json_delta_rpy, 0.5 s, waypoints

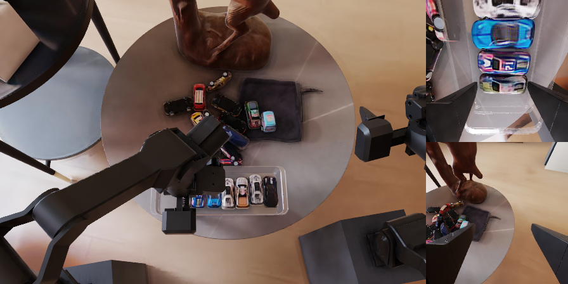R 218 -288 223, 82 7 -56, 10 -100 1, 81. L 179 77 20, 0 0 -100, -99 16 0, 73. Camera 15 40 748, 34 -6 -94, -17 -99 0

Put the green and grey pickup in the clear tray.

{"right": {"position": {"x": 11.3, "y": 18.8, "z": -14.8}, "rotation": {"roll": 8.4, "pitch": 6.5, "yaw": -2.8}}, "left": {"position": {"x": 0.2, "y": -0.1, "z": 14.6}, "rotation": {"roll": -0.1, "pitch": 0.0, "yaw": 0.1}, "grip": 0.81}}
